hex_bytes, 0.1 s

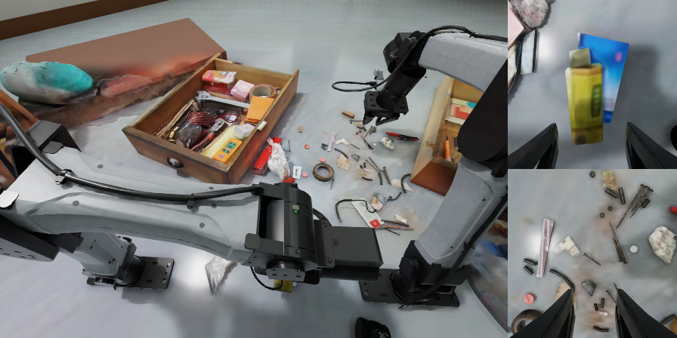R 344 434 499, 1 97 23, 99 3 -14, 35. L 50 441 103, 12 98 17, 98 -8 -19, 56. Camera 557, -3 80 60, 100 4 0

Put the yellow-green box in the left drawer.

7DC7528418077C980AA417FF7F88028077FC801711
